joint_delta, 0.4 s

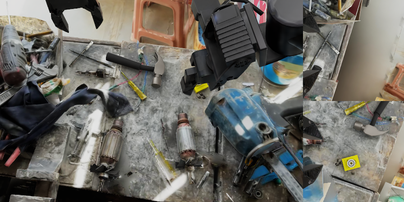R joints -108 -29 106 -90 -168 52 -65, 441 -57 137, 8 4 -100, 38 -92 0, 50. L joints -101 38 -103 -53 173 54 74, 570 284 128, 7 3 -100, 33 -94 -1, 74. Camera 155 12 725, 36 7 -93, 18 -98 0

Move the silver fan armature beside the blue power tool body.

R496436509289471309446519 L500500500500500500500501
